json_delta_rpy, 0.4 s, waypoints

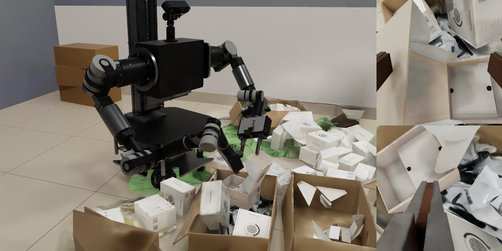R 609 -169 284, 3 54 -84, 88 -41 -23, 0. L 597 -59 328, 27 -69 -67, -94 -3 -34, 73. Base. Camera 1303 -1248 947, -63 70 -34, 75 67 0

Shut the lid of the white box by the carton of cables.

{"right": {"position": {"x": 20.8, "y": -0.5, "z": -3.2}, "rotation": {"roll": 0.1, "pitch": 11.0, "yaw": -12.3}}, "left": {"position": {"x": -38.5, "y": 2.3, "z": -11.7}, "rotation": {"roll": 4.5, "pitch": -9.5, "yaw": -9.9}, "grip": 1.00}, "base": {"forward": -0.1, "left": 0.0, "turn_left": 0.1}}
